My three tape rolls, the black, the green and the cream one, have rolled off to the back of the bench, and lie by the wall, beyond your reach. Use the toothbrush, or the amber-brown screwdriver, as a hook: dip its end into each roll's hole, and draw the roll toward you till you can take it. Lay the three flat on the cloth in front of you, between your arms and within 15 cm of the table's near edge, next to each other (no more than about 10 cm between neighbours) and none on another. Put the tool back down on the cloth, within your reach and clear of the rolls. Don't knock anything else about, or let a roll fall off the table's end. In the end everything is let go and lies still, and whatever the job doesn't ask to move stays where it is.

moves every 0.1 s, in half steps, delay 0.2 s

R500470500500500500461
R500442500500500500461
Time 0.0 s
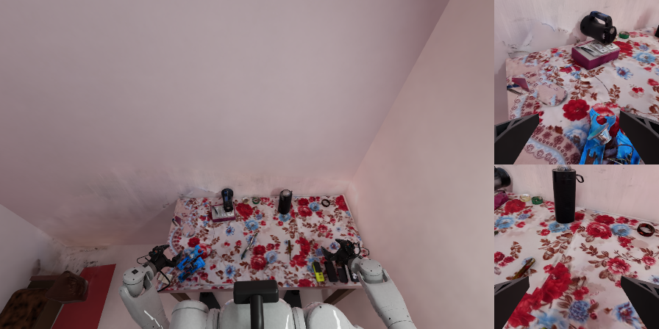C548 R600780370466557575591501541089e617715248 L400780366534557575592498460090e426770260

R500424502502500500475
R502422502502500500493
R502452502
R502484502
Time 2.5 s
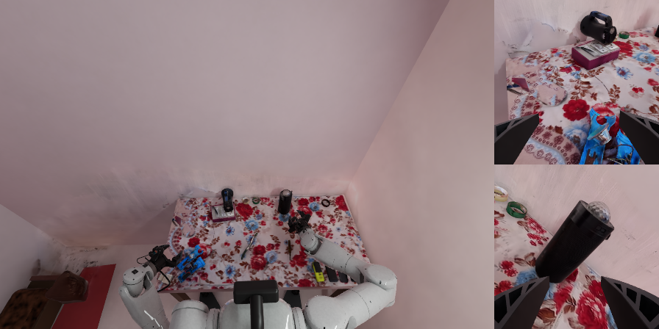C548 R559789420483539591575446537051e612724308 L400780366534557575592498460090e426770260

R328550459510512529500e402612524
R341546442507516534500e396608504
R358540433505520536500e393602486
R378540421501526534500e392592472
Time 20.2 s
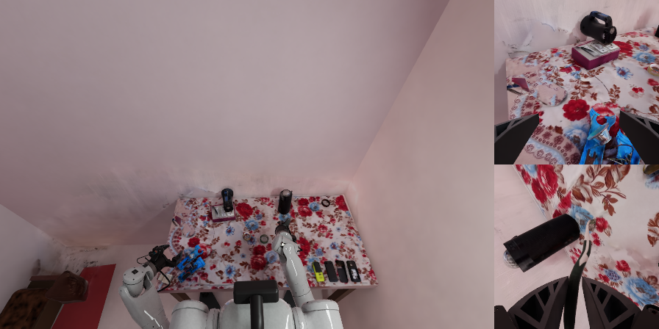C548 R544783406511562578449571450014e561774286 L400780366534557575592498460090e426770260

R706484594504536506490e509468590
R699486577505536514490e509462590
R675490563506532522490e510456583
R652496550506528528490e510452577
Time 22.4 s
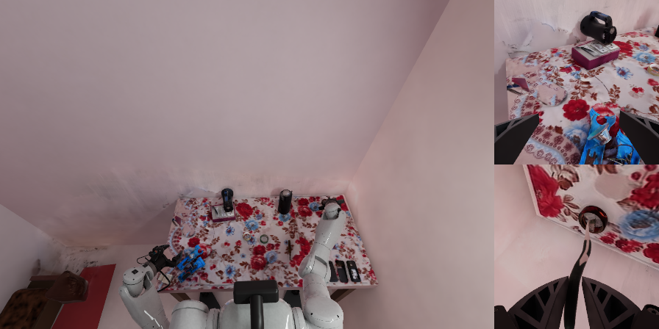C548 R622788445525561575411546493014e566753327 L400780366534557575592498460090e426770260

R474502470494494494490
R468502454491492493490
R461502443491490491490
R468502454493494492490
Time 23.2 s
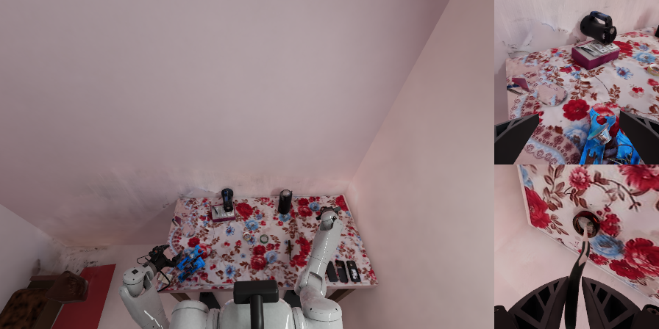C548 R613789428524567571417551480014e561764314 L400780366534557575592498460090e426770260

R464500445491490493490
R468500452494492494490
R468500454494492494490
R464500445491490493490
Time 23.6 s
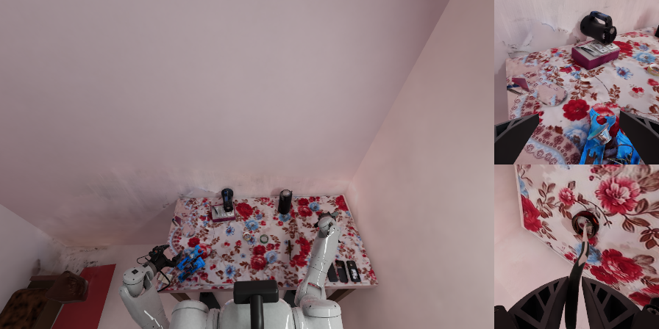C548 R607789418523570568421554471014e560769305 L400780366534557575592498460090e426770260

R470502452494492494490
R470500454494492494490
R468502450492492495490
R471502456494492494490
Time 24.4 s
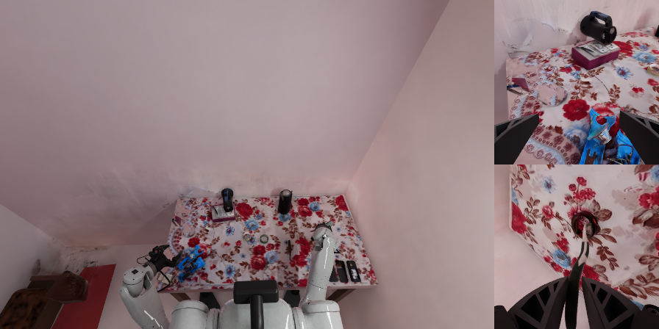C548 R596788401522575563428556458014e560774291 L400780366534557575592498460090e426770260

R502480502e520496500
hold
hold
hold
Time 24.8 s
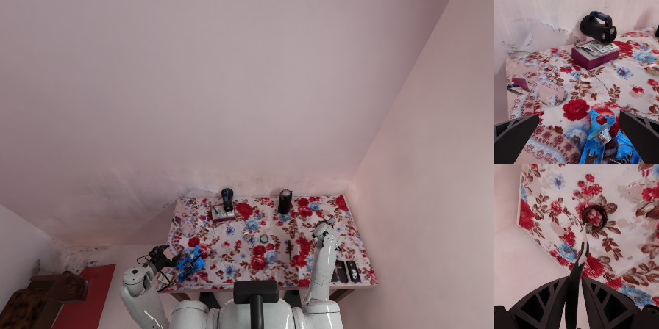C548 R596780401522574563428556459014e564773293 L400780366534557575592498460090e426770260

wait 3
R506500502500498494490e506500498
R525498508498496474490e521498492
R547494514496490446490e543494485
R556488520494482424490e564488477
R548482528491474408490e580480472
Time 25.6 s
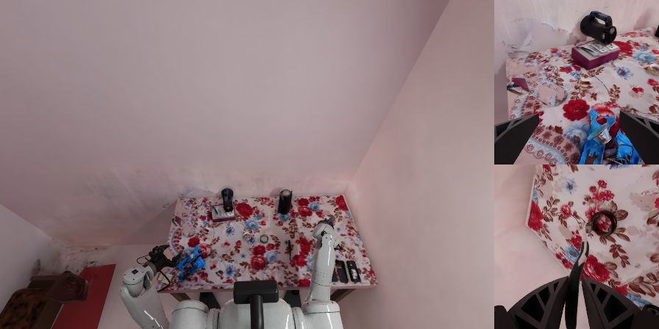C548 R600780402531571564438566457014e568772292 L400780366534557575592498460090e426770260

R527480536490462394490e590470469
R493490541487446387490e596460465
R456518533481434387490e596448465
R425554518476426392490e592440467
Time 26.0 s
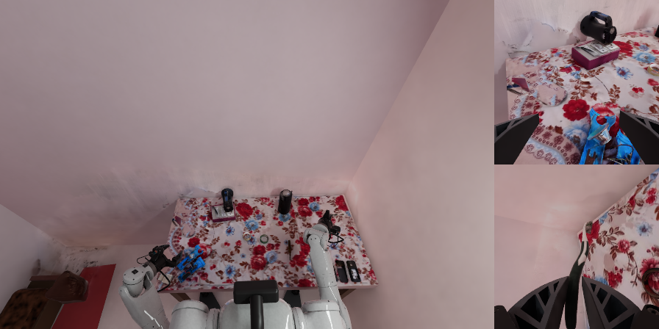C548 R608774409556540572506585448014e584767286 L400780366534557575592498460090e426770260

R407596493470422402490e584434471
R407634461465422414490e574432476
R422650430462426427490e563432481
R447646414463436443490e551440484
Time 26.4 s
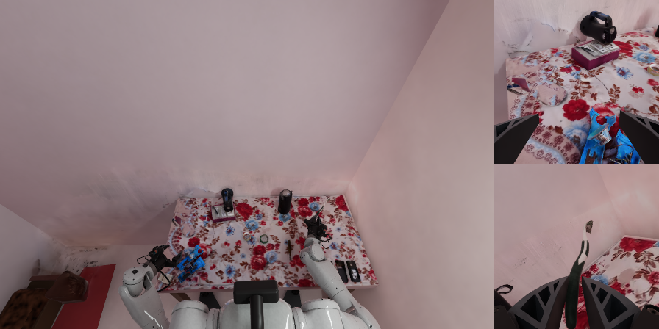C548 R591786411530518594584541465014e602756280 L400780366534557575592498460090e426770260

R474618418469452460490e535454489
R492572444480474475490e520472494
R500528478493492490490e508488499
R502506496
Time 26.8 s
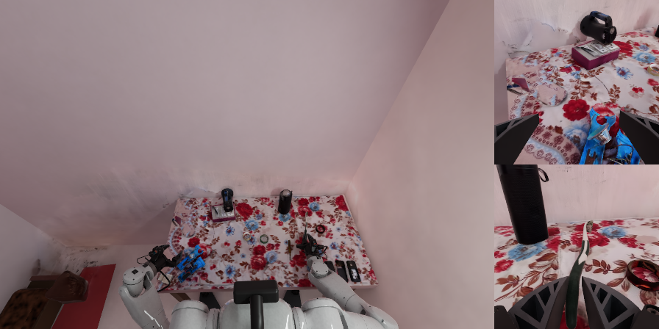C548 R581812396500534594600503499014e611745277 L400780366534557575592498460090e426770260

hold
hold
hold
hold
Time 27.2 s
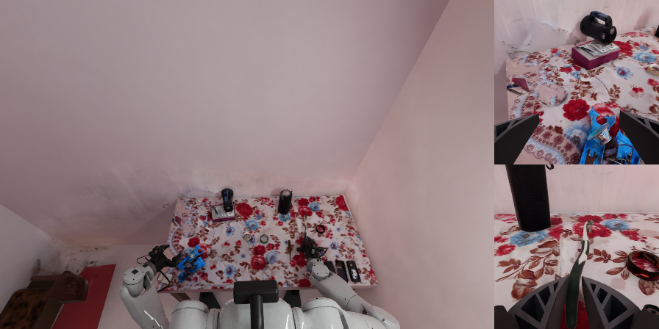C548 R581814394499536593600500501014e612744277 L400780366534557575592498460090e426770260

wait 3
R500516500
R500532500
R496544498
R496542498
R496526498498500500528
R496510500498500500528
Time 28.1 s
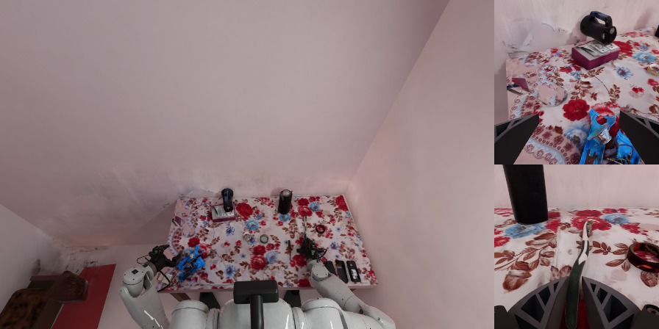C548 R581820395499535594600500501014e609747277 L400780366534557575592498460090e426770260

R496502500500498500520
R496502498
R496502498
R496502498
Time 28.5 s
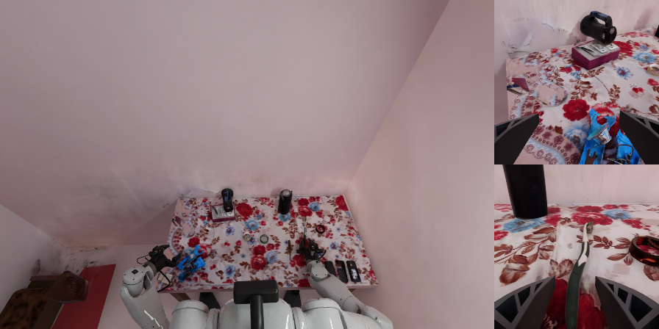C548 R581822395499536593600500501040e608748278 L400780366534557575592498460090e426770260

hold
R504468504492502501540
R513434509486502501540
R532438528480502502527
R545476531468504500509
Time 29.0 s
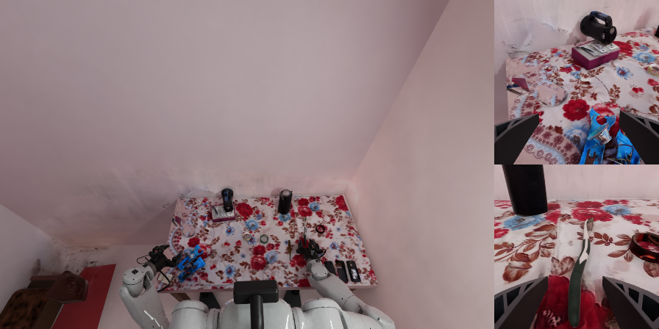C548 R581819394499541591600501501063e610746278 L400780366534557575592498460090e426770260

R549486536464506501500
R549484540466508501500
R553486540466508501500
R549490538464508503500
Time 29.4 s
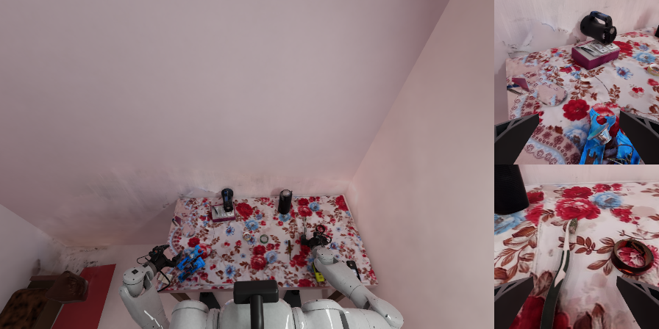C548 R589815399501563578600501497081e614739283 L400780366534557575592498460090e426770260

R547490538466508503500
R541490537470508502500
R526494526480506504500
R520496521484504503500
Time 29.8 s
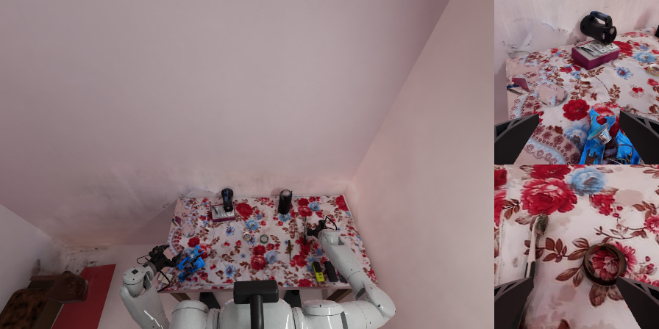C548 R600815405504582558600500492081e611740294 L400780366534557575592498460090e426770260

R521500514482502501500
R519496519484504501500
R515498515488504501500e491478543
R511498513490502503500e497472536
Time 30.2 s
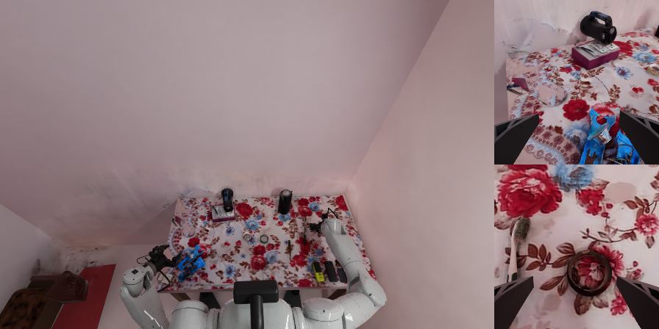C548 R604814409505589546599500489081e607740303 L400780366534557575592498460090e426770260

R516498505494502498500
R514498505494502498500
R506502506492500501500
R509498509494502500500
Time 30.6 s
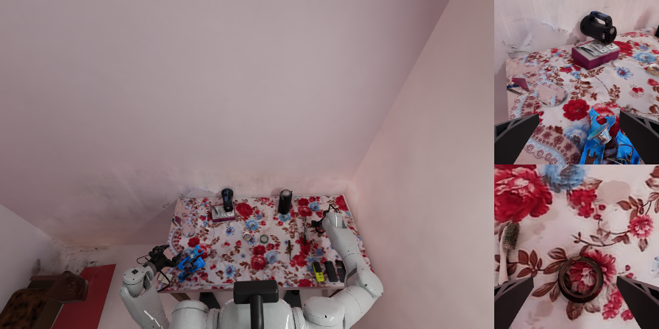C548 R607814411505592540599500488081e606737309 L400780366534557575592498460090e426770260

R509498507492502501500e496476526
R506500506494502500500e498472524
R510498503
R510498499
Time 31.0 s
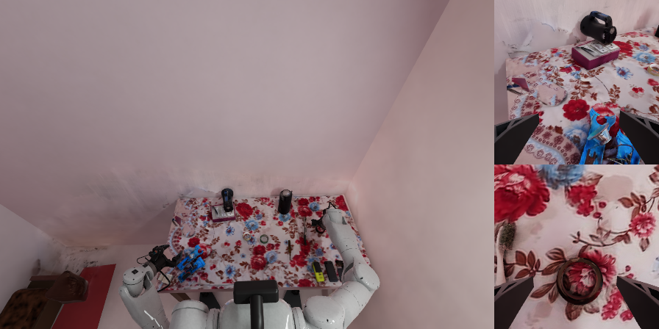C548 R607814412504594534599501487081e604735314 L400780366534557575592498460090e426770260

R506496502
R504498502
R504498500
hold
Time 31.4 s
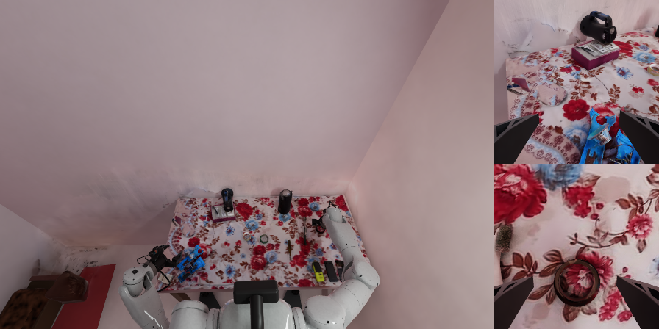C548 R608814412505594534599500487081e604733315 L400780366534557575592498460090e426770260

hold
hold
hold
R500520500
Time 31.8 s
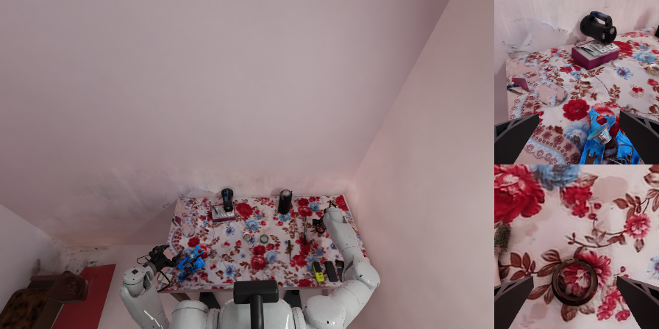C548 R609814412505594534599500486081e604734315 L400780366534557575592498460090e426770260

R500540500
R498554496
R496554498
R498532498498500500460e491498513
R498512496498500500460e499492508
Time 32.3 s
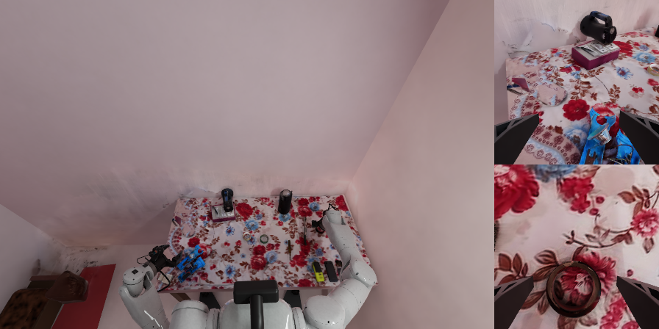C548 R609821413505594535599500486081e602735316 L400780366534557575592498460090e426770260

R504500500500498500460
R504502498500500500460
R502502498500500500460
R500502498500500500460
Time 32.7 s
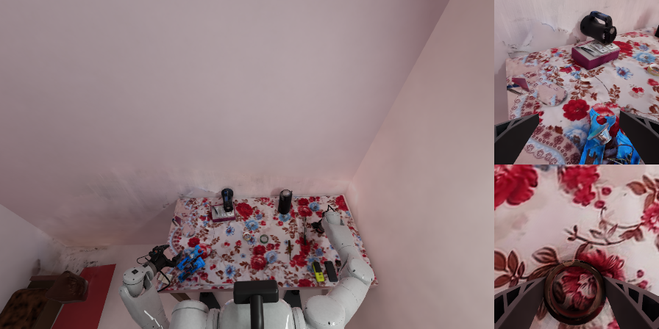C548 R608824412504594534599501487053e601735318 L400780366534557575592498460090e426770260

R500472498
R500442500
R502424504
R500422504
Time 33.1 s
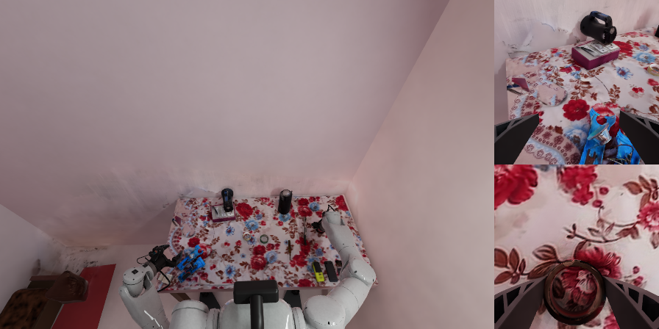C548 R609821412505594533599500486053e603734317 L400780366534557575592498460090e426770260

R500452504
R498482504e506484502
Re502488504
hold
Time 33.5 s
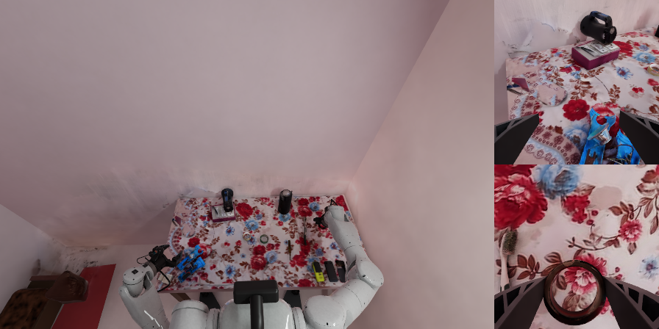C548 R609809412504594534599500486053e606730315 L400780366534557575592498460090e426770260

hold
hold
hold
hold
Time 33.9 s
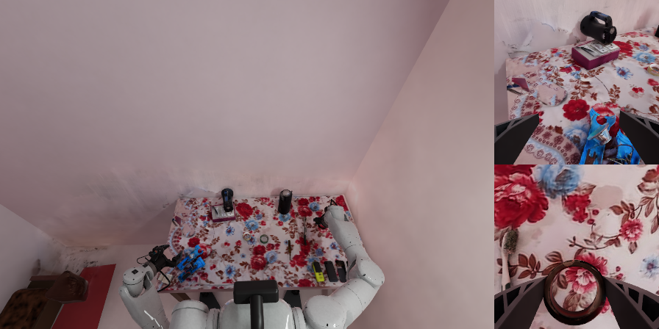C548 R609809412504594534599500486053e607729315 L400780366534557575592498460090e426770260

R494500502500498500490e498498502
R472496506502492498490e498496504
R441494511504484496490e498496506
R411492511506476494490e498494506
R384494505506472494490e499490508
R361496491506468496490e497488510
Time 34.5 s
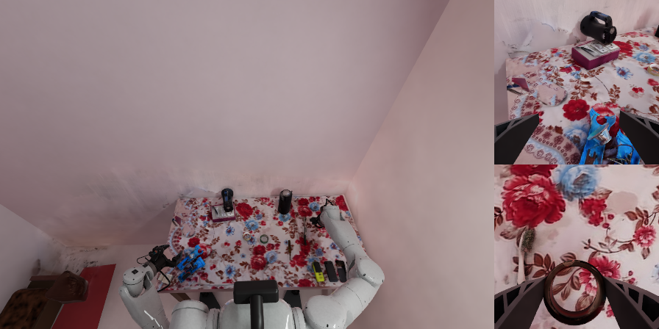C548 R601808414504593536600498494053e607728315 L400780366534557575592498460090e426770260

R346500474506462496490e499488508
R338506450504460496490e499488508
R338510426502462498490e499486510
R340512402498462500490e499484508
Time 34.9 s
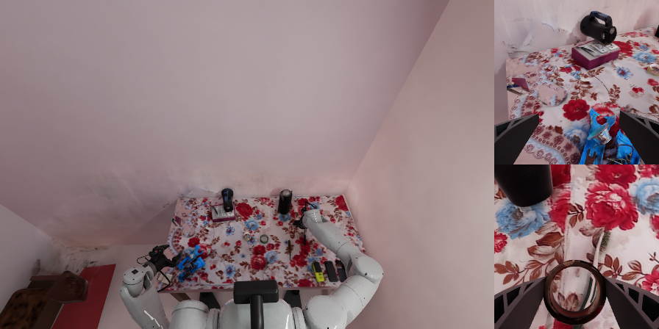C548 R573807411499591541598493517053e606725317 L400780366534557575592498460090e426770260

R355512383496464502490e499484508
R372512370494468502490e501484508
R393510360492470503490e500486506
R413508362490474503490e500486506
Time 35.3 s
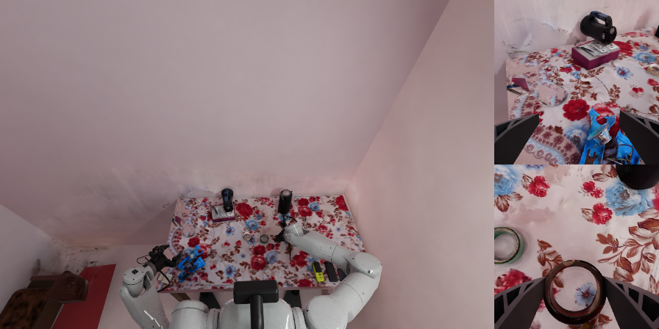C548 R546809394490591540592493538053e606723319 L400780366534557575592498460090e426770260

R434504373490480503490e500488504
R454500393490484501490e500490504
R467498416492488501490e500492504
R480498451496492502490e500496502
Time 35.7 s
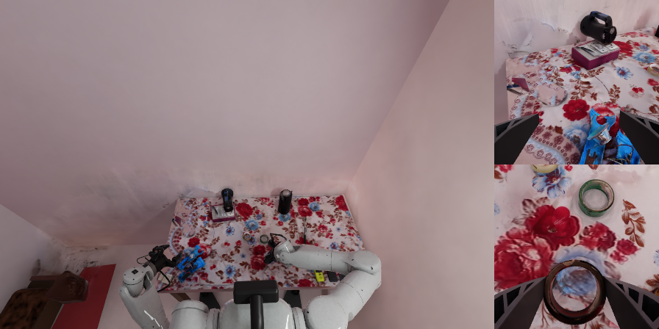C548 R527811364482593531584498555053e606720320 L400780366534557575592498460090e426770260

R490500479e500498500
hold
hold
hold
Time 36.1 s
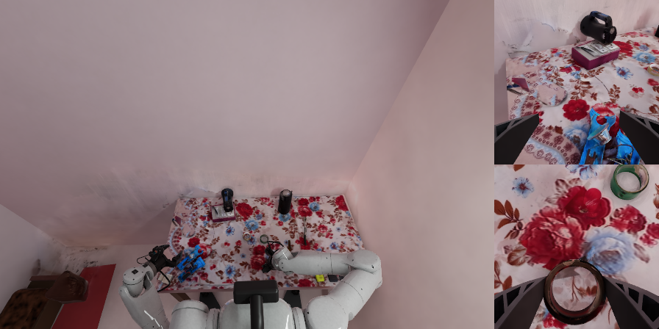C548 R523810355480594528581500559053e606719320 L400780366534557575592498460090e426770260

hold
R500518500
R500534500
R502544498
R500542498
R500542498
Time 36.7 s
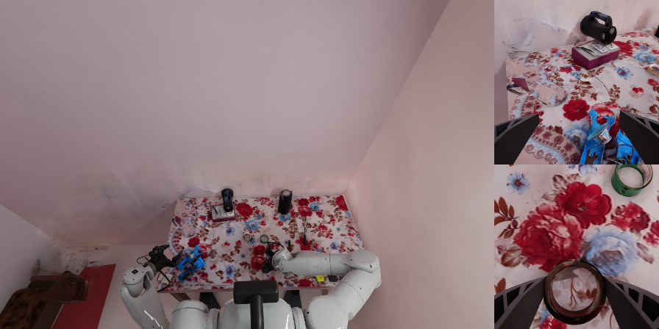C548 R523814356479594528581500559053e606721320 L400780366534557575592498460090e426770260

R498542496
R500526496500500498517
R500510496498500498517
R498502500500500500514
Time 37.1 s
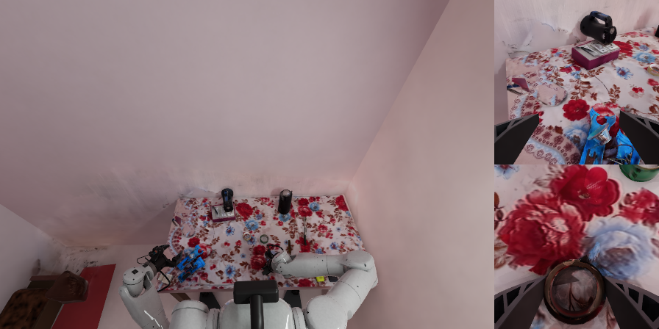C548 R524822355480594528581500558054e604724321 L400780366534557575592498460090e426770260

hold
hold
hold
hold
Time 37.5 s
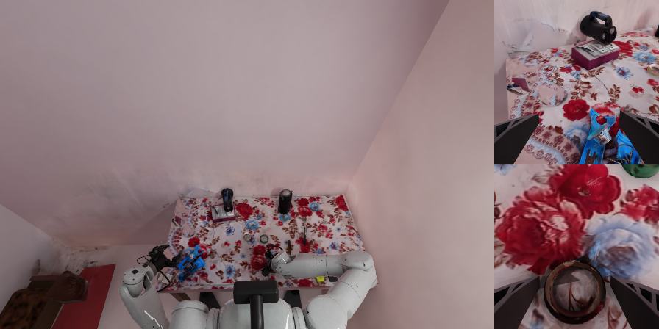C548 R524823355480594528581500558069e604724321 L400780366534557575592498460090e426770260

R498466500500500500507
R500430500500500500507
R498446506
R500482504
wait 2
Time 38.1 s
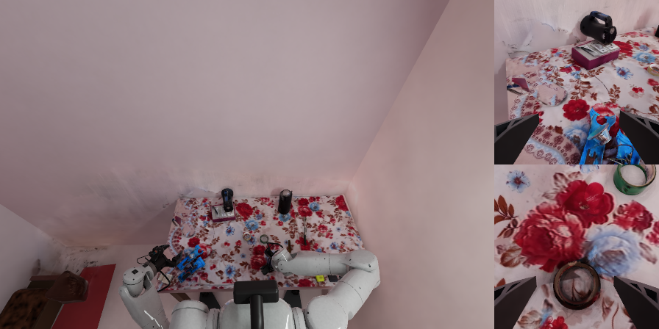C548 R523814355480594528581500559076e605721321 L400780366534557575592498460090e426770260

hold
R498502526504506502500e494502506
R489506591517520507500e478512522
R478504660529536514500e457524537
R475496689535544517500e445530542
R479488670533542515500e445528538
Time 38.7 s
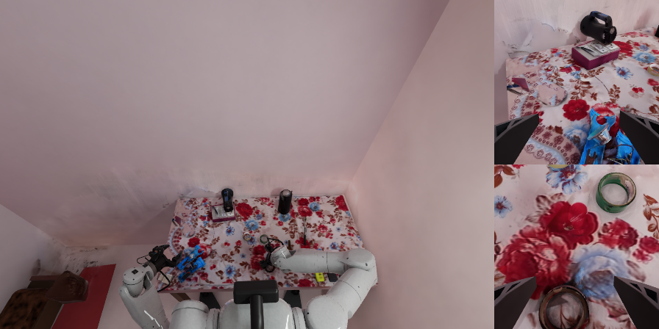C548 R522815368480590538587499549076e602722323 L400780366534557575592498460090e426770260

R487490611523528510500e460520525
R493496545508510503500e483510509
R499500508
hold
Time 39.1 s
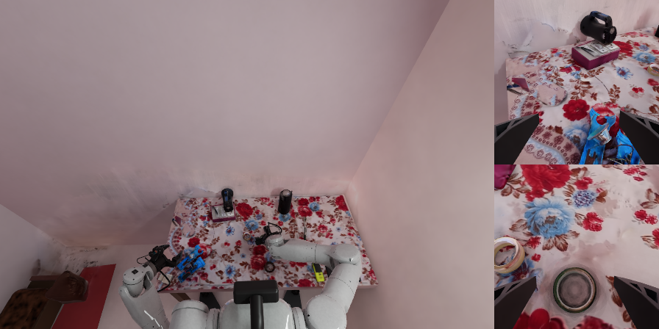C548 R519813396484579559596500527076e594727329 L400780366534557575592498460090e426770260

hold
hold
R498520502
R498540500
R498550498
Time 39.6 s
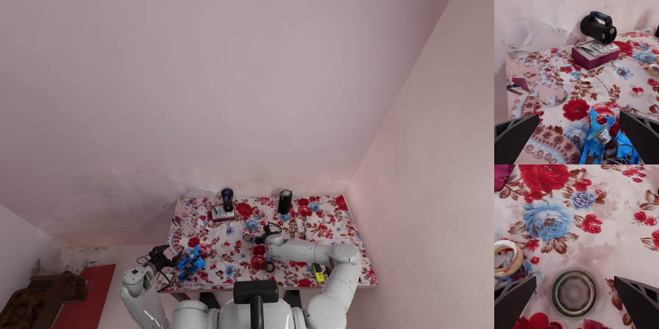C548 R519814397484579559597500526076e593727330 L400780366534557575592498460090e426770260

R500552498
R500530500500500500460
R500512498500500500460
R498500500502500502460
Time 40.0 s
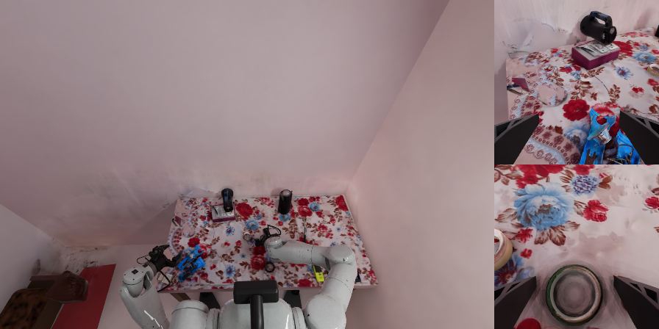C548 R519822397484579559597500526069e591731330 L400780366534557575592498460090e426770260

R498500500500500502460
R498502498500500500460
R500502500500500500460
R500472500
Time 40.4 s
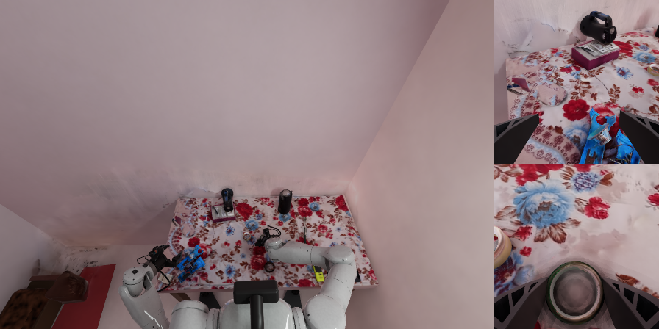C548 R518823397484579559597500526047e591731330 L400780366534557575592498460090e426770260

R500442500
R500422504
R498420504
R498452502
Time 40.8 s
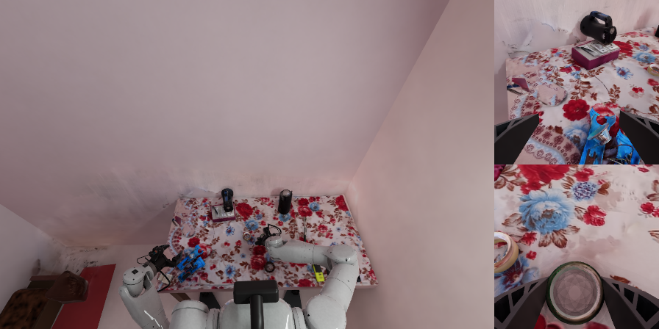C548 R519816397484579559596500526047e592729330 L400780366534557575592498460090e426770260

R500482504
hold
hold
hold
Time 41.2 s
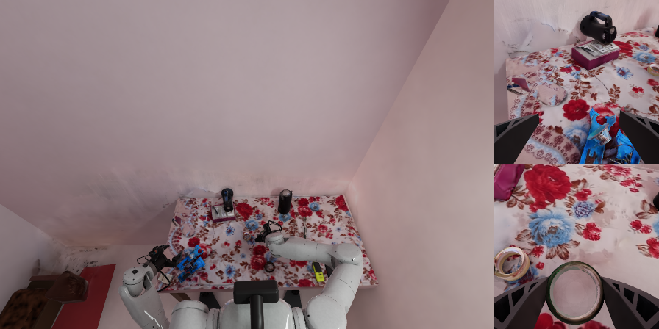C548 R518808397484579559596500526047e595725329 L400780366534557575592498460090e426770260

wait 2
R488502479500490498490e502498498
R460508425502466496490e510494493
R433516359502442496490e519488488
R425516311498434498490e523486484
R439508308496440502490e521486484
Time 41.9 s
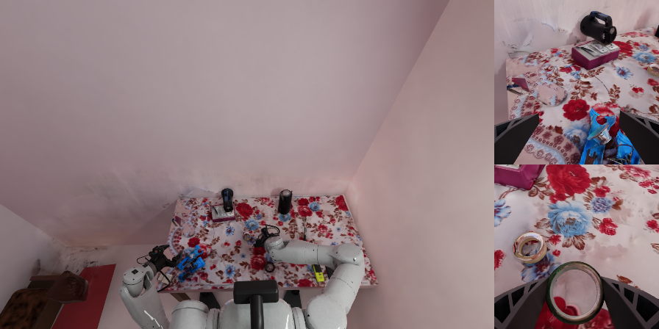C548 R513809387475578557591498542047e596724328 L400780366534557575592498460090e426770260

R461500361494458502490e515490489
R487500441496484500490e508496495
R499498492
hold
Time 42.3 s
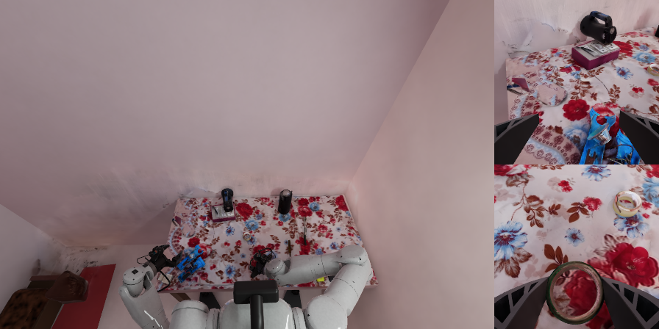C548 R502810356456579543570500572047e600722326 L400780366534557575592498460090e426770260

hold
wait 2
R498516500
R498534500
R500544496
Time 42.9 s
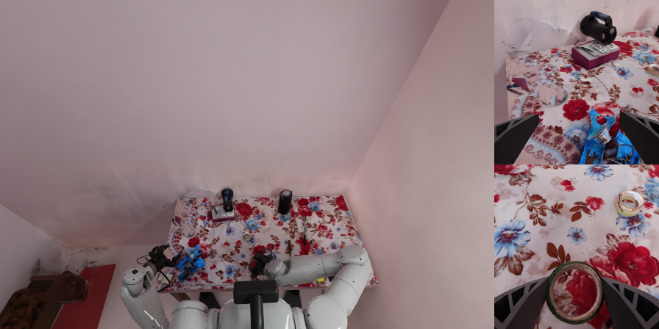C548 R502810356456579543570500572047e600722326 L400780366534557575592498460090e426770260

R500542496
R500542498
R498544498
R498526498500500500518
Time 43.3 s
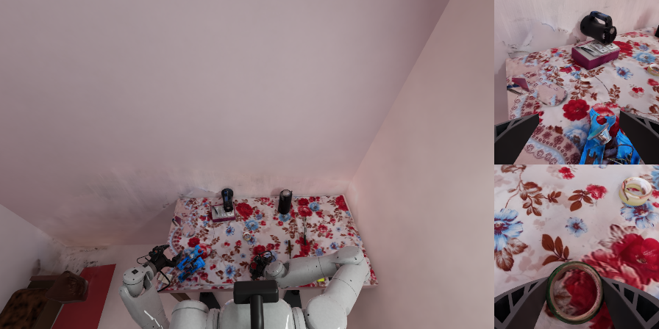C548 R502818356456579543570500572047e598725326 L400780366534557575592498460090e426770260

R498510498500500500518
R498502500500500502515
hold
hold
